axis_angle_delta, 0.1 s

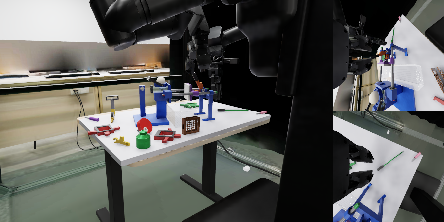R 385 -199 70, -19 4 -98, -38 92 11, 29. L 326 9 229, 54 -49 -68, 55 82 -16, 30. Camera -407 690 313, 79 -55 -26, -57 -82 0

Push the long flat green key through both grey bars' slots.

right position: -1.1 0.3 0.0; rotation: 0.14 -0.28 0.95 9.4; gripper: 3.0
left position: 0.0 0.0 0.0; rotation: 0.66 -0.56 0.51 0.1; gripper: 3.0
